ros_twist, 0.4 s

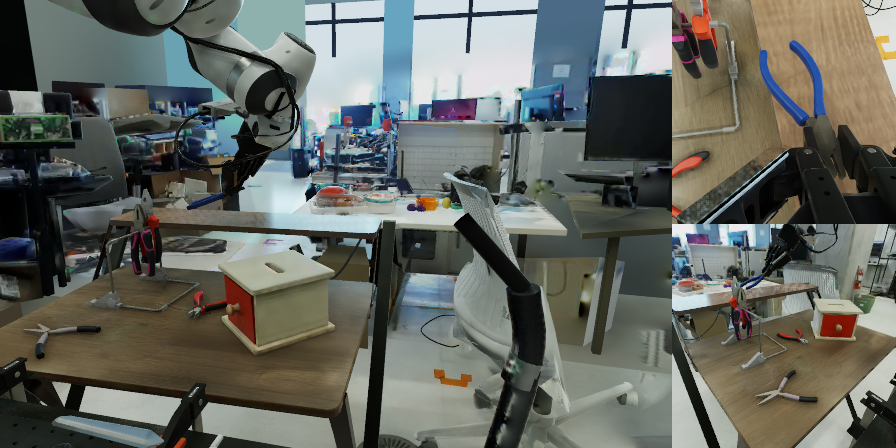R 820 69 209, 21 55 -81, 98 -14 15, 22. Camera -56 -398 373, 94 25 -25, 26 -97 0

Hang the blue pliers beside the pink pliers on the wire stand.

twist: {linear: {x: -0.151, y: 0.132, z: 0.124}, angular: {x: -0.92, y: -0.34, z: 0.96}}
gripper: {position: 0.000}
